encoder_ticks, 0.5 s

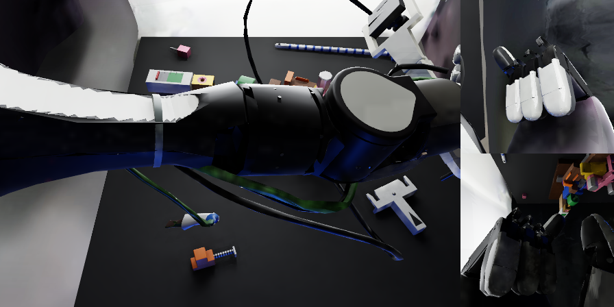R joints 8 -83 119 44 -58 -99, 537 -143 201, -55 62 -56, -83 -50 27, 21, tips 40 95 67, 43 49 71, 23 74 4, 38 72 -10, 49 71 -26. L joints 17 -99 66 108 10 23, 421 -188 127, 33 -9 -94, 7 -99 12, 33, tips 34 -101 75, 34 -41 77, 17 -76 7, 31 -76 -4, 42 -80 -24. Camera 138 46 463, 56 0 -83, -4 -100 -3
2138,1103,3406,2554,1385,925,21,40,95,67,43,49,71,23,74,4,38,72,-10,49,71,-26,2246,919,2800,3280,2165,2306,33,34,-101,75,34,-41,77,17,-76,7,31,-76,-4,42,-80,-24

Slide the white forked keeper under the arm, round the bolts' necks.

2138,1103,3406,2554,1385,925,26,40,95,67,43,50,71,23,74,5,38,72,-9,49,71,-26,2310,805,2758,3233,2435,2327,31,33,-102,75,34,-41,77,17,-76,7,31,-76,-4,42,-80,-24
